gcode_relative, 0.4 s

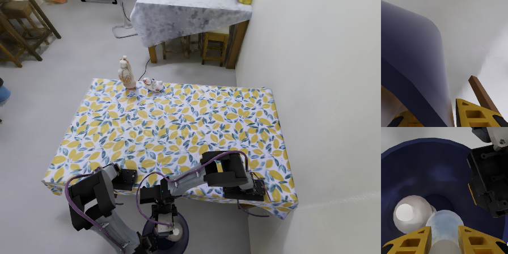R -192 46 13, -68 3 -74, -17 96 20, 20. L -270 120 -55, -3 9 -100, -45 89 9, 11. Camera -191 -48 842, 51 2 -86, 7 -100 2

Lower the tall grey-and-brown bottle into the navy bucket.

T1 G91 G1 X-19.4 Y5.6 Z-44.5 A1.7 B-3.5 C-1.2 S0.0
T2 G91 G1 X0.1 Y-1.2 Z-0.2 A-0.4 B-0.1 C0.0 S0.0
